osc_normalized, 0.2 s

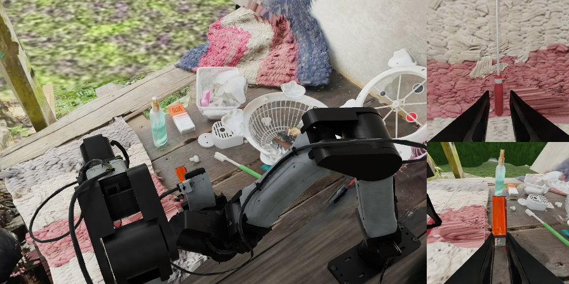R 286 34 69, 91 -14 -39, -12 -99 9, 21. L 357 190 31, 33 -1 -95, -3 -100 0, 35. Camera -227 280 896, 57 -33 -75, -51 -86 -1

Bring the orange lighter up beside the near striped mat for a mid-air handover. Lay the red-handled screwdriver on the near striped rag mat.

[0.002, 0.002, 0.002, 0.000, 0.000, 0.000, 1.00, 0.000, 0.000, 0.000, 0.000, 0.000, 0.000, 0.29]
